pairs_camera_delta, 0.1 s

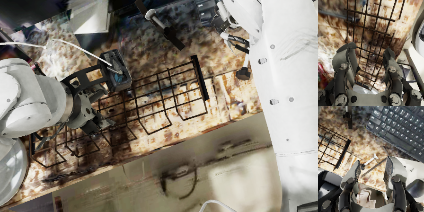R 124 -168 802, -6 -12 99, 73 -68 -4, 45. L -112 10 902, 41 8 91, 44 85 -28, 46. Camera 853, -31 -36 -88

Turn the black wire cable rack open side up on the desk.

R: position x=+1 y=+3 z=+2 rotation rx=-0.3 ry=+0.2 rz=-0.1 grip=+1 | L: position x=-2 y=-13 z=+9 rotation rx=-5.8 ry=-2.9 rz=+11.1 grip=-4
